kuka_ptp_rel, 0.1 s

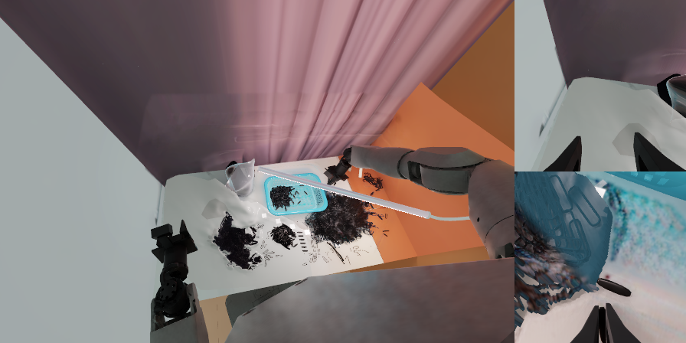R joints -41 -54 89 41 -17 31 57, 432 -542 14, -17 40 -90, 99 9 -14, 5. L joints -34 4 -3 -131 2 29 0, 421 192 330, 92 -8 -38, -8 -100 0, 39. Torso joints -126. Base. Head -26 58. Camera 179 27 914, 47 -22 -85, -42 -91 1

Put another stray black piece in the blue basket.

R: PTP_REL {A1 0.01, A2 -0.35, A3 0.02, A4 1.06, A5 0.06, A6 -0.44, A7 -0.11}
R: GRIP(1.5)
L: GRIP(40.0)
